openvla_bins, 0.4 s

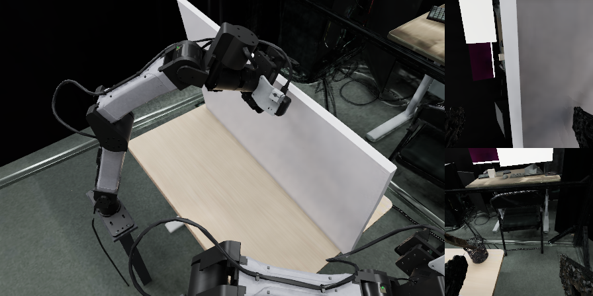R 414 185 607, 68 -40 61, 69 62 -36, 80. L 142 -153 753, 83 -4 55, -35 73 59, 94. Camera 953, 0 -66 -75

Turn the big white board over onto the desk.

137 147 137 117 118 156 218 123 130 129 125 123 130 255
